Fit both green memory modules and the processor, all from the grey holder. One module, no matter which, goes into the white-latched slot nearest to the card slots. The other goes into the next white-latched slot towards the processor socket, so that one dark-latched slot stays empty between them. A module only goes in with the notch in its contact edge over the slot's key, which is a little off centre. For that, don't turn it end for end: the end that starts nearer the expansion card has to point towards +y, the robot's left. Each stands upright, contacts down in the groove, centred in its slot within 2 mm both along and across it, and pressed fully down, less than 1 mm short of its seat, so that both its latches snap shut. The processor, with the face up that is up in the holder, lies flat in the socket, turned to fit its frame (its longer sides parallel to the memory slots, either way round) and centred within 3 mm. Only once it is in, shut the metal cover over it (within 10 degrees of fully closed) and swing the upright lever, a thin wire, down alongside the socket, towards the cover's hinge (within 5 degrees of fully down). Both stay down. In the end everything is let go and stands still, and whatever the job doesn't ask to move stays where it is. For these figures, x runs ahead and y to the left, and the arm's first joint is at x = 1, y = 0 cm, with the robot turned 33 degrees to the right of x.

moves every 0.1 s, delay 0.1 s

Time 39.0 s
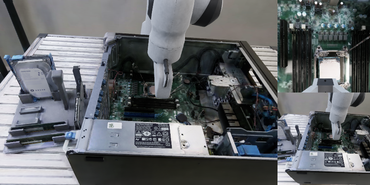C544 R521600362501600509501491600000e524452414

R499503499
R499503499
R499503499
R499503499
R500503499
R500503499
R500503498
R500502498
R500502498
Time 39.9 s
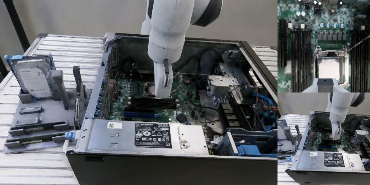C544 R521601363501600509501491600000e524452414

R500501497
R500500497
R500500497
R500500498
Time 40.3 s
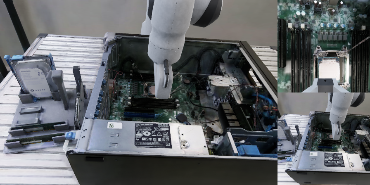C544 R521601362501600509500491600000e524452413

hold
hold
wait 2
R499504493496500501500
R499509486493500501500
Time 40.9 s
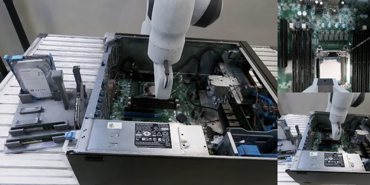C544 R521601362500600509500491600000e524452412

R499513482490500500500
R500515482490500500500
R500513486493501500500
R499513490496500500500
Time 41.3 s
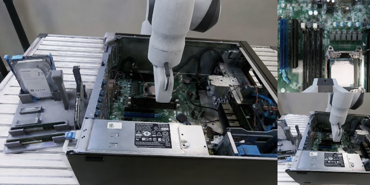C544 R520603357500600499500501600000e524454408

R499512493
R499511494
R499510496
R499509498
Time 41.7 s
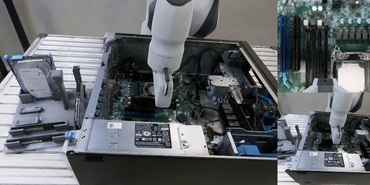C544 R520607355499600497500503600000e524457403

R499508499
R499507500
R499506500
R499504500
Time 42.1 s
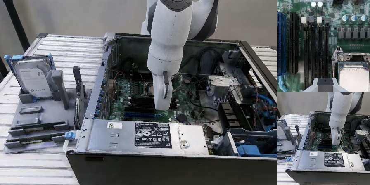C544 R520609355499600497500503600000e524459400

R499503500
R499502500
hold
R499501499
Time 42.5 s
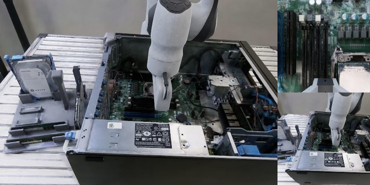C544 R520610355499600497500503600000e524459399

hold
hold
hold
hold
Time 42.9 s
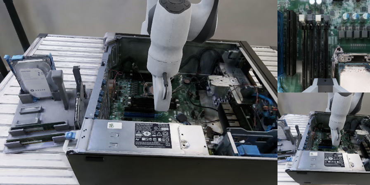C544 R520610355499600497500503600000e524459399

hold
hold
hold
hold
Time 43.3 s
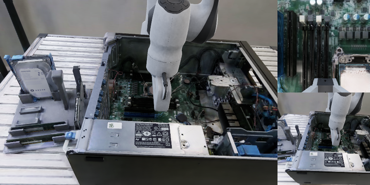C544 R520610355500600497500503600000e523460399

R500500500500500500524
R500500500500500500524
R500500500500500500519
hold
hold
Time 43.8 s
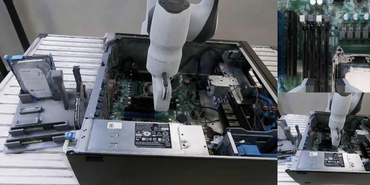C544 R520610355500600496500504600025e523460399

hold
hold
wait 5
R500497501500500500477
R500495501500500500477
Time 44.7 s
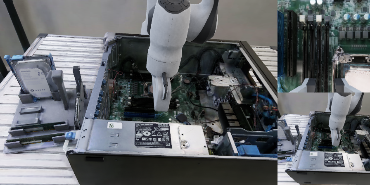C544 R520610355500600497500503600016e523460399

R500490501500500500492
R500485501
R500479506503500500500
R501475512506500500500
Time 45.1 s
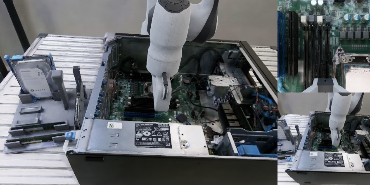C544 R520610355500600496500504600000e524459400

R501472521510500500500
R502470527512500500500
R503474524509500500500
R503480519506501500500
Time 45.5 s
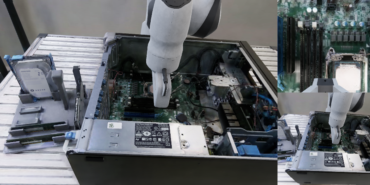C544 R520605358500600505500495600000e525455405

R503486514503501500500
R503490512
R502492510
R502492510
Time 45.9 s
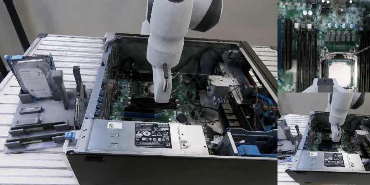C544 R520603360501600507499493600000e525453410

R502492507
R502494505
R501496503
hold
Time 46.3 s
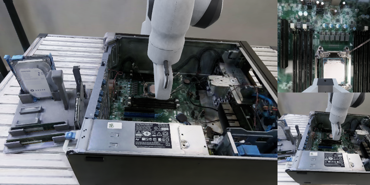C544 R520601362500600509500491600000e525452413

hold
R500502499
R500502498
R500502498
R500502498
R500502498
R500502498
R500502498
R500502498
R513492499
R526483499
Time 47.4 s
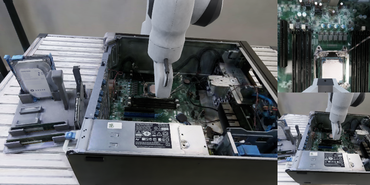C544 R521600362500600509500491600000e525451414

R539477499
R546473499
R541475500
R538481501
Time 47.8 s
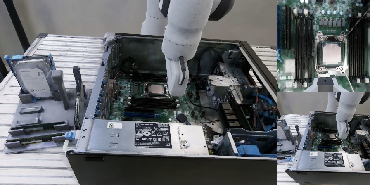C544 R531596362500600509500491600000e527450418

R534487502
R532492502
R523495502
R518500501
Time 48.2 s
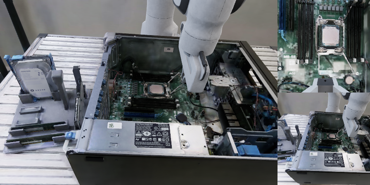C544 R541593362499600509499491600000e529449422

R514503500
R513506499
R511506499
R509509498
